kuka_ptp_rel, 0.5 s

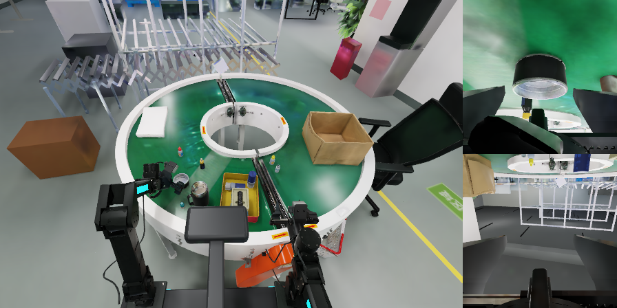R joints 0 19 3 14 -2 -1, 267 -254 199, 100 1 -6, -1 100 0, 83. L joints 6 112 62 -1 25 25, 467 233 55, 61 -35 -71, 48 88 -2, 82. Camera -124 -8 870, 69 -3 -72, -1 -100 3

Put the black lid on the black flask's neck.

R: PTP_REL {A1 -0.42, A2 0.10, A3 0.02, A4 0.07, A5 -0.60, A6 0.04}
R: GRIP(83.8)
L: PTP_REL {A1 -2.50, A2 7.66, A3 4.07, A4 4.54, A5 -1.57, A6 -2.12}
L: GRIP(83.4)
